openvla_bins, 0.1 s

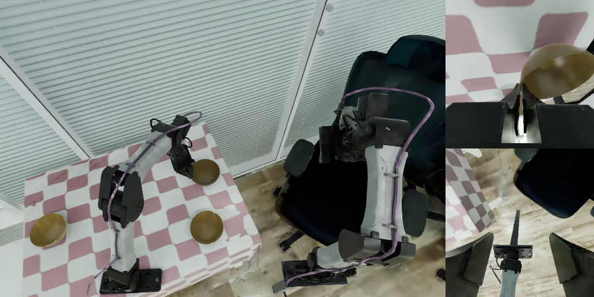R 345 29 762, -2 11 99, 100 -3 2, 87. L -128 102 971, 17 51 84, 91 -41 6, 3. Camera 953, -1 -55 -84

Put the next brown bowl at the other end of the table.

128 128 128 128 128 128 255 128 128 128 128 128 128 0
